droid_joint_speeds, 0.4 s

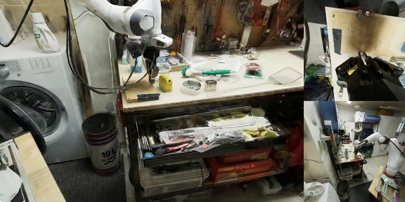R joints -16 25 19 -99 -9 125 31, 663 6 40, 1 0 -100, 42 91 0, 17. Camera 154 -569 416, 56 63 -54, 75 -66 -1

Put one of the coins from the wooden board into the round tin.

[0.01, -0.02, -0.01, 0.01, 0.01, -0.03, -0.01, 1.00]
